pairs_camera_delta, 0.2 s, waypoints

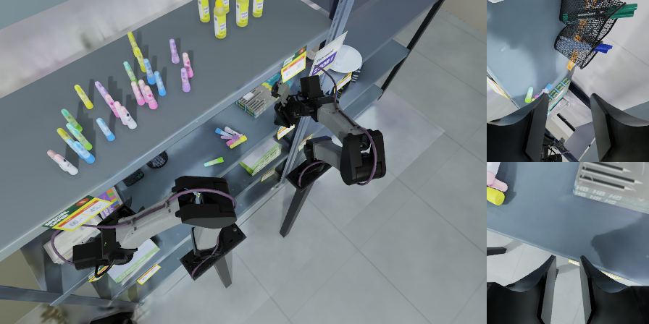R 132 -164 1117, -69 -2 73, 48 -77 42, 26. L -324 131 874, -30 -37 88, -54 -69 -48, 47. Camera 967, 0 -49 -87

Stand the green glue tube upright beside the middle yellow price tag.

R: position x=+0 y=-2 z=-2 rotation rx=+0.5 ry=-0.3 rz=+0.3 grip=-1 | L: position x=+7 y=-19 z=+11 rotation rx=+1.0 ry=-5.6 rz=+14.0 grip=-1
